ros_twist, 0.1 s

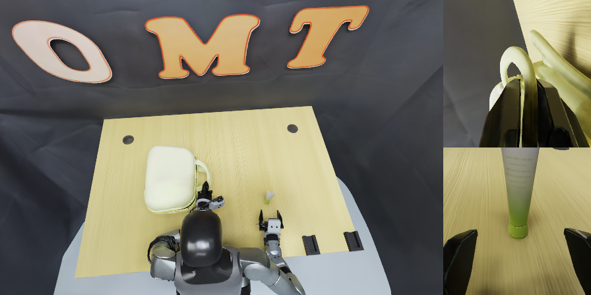R 214 -266 59, 98 -9 -19, -9 -100 0, 65. L 348 13 95, 97 -9 -25, -21 32 -93, 10. Camera -84 -29 1156, 50 -3 -86, -5 -100 1

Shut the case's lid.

right_twist: {linear: {x: 0.000, y: 0.000, z: 0.000}, angular: {x: 0.00, y: 0.00, z: 0.00}}
right_gripper: {position: 0.065}
left_twist: {linear: {x: 0.000, y: 0.000, z: 0.000}, angular: {x: 0.00, y: 0.00, z: 0.00}}
left_gripper: {position: 0.007}
